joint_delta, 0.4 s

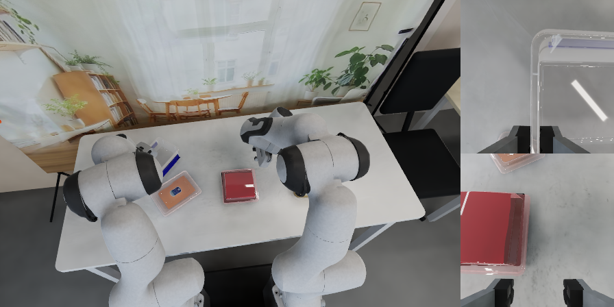R joints -3 22 8 -126 30 145 -66, 551 -143 127, 0 34 -94, 100 1 0, 41. L joints 13 24 2 -130 -14 156 22, 526 370 93, 7 -6 -100, 78 -62 10, 7. Camera -131 20 1182, 55 -4 -83, -10 -99 -2

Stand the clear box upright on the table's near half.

R500500500500500500500501 L500427527386470551411493
